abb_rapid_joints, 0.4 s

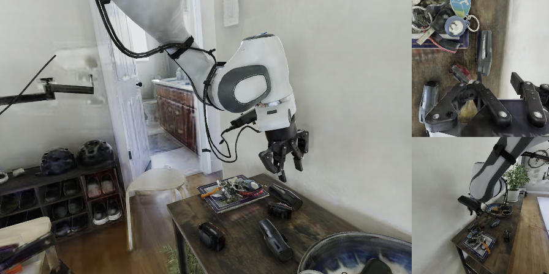R joints 17 39 -14 -102 13 156 86, 724 41 100, 27 -2 -96, 96 -1 27, 53. Camera 296 -387 404, 39 86 -32, 90 -44 -7
MoveAbsJ [17.3,39.0,-14.4,-102.1,13.4,156.3,86.2], vmax, fine, tool0;
g_MoveTo 52.9;

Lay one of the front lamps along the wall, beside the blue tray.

MoveAbsJ [15.4,41.4,-12.5,-99.5,14.2,156.5,85.5], vmax, fine, tool0;
g_MoveTo 53.1;
